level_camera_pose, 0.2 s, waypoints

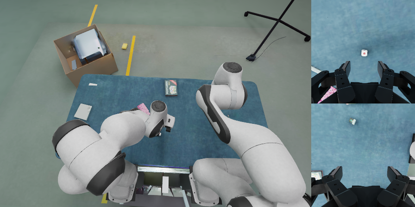R 284 811 407, 2 100 -1, -1 -1 -100, 85. L 4 1018 352, 1 100 0, -28 0 -96, 53. Camera 1122, -2 88 47, 100 2 0
R571703352502600499499499400085 L501754338501600500472500404053

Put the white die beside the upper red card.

L503758337500600500472500404053
